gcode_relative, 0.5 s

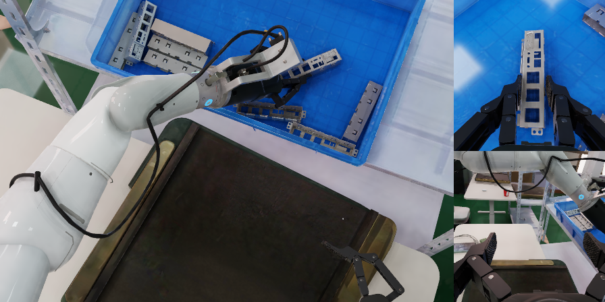R 392 -72 530, 23 97 -11, 97 -22 14, 99. L 798 53 350, 71 -45 -55, -65 -72 -25, 29. Camera 223 -41 1285, 36 16 -92, 40 -92 0

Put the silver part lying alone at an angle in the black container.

T2 G91 G1 X-9.1 Y0.3 Z35.7 A-0.1 B0.1 C0.0 S21.4
